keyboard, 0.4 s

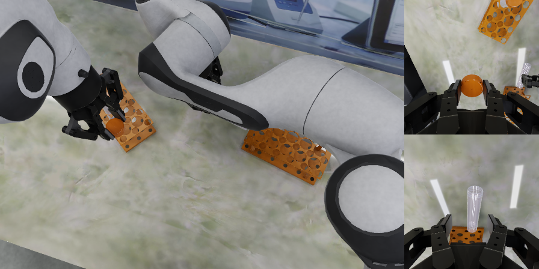R 27 784 412, 35 92 -17, 43 0 90, 53. L -165 594 261, 23 97 -11, 44 0 90, 32. Camera 872, 0 93 37, 100 0 0

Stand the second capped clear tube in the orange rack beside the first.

R> d1 f11 s1 L> a1 f1 w1 x32
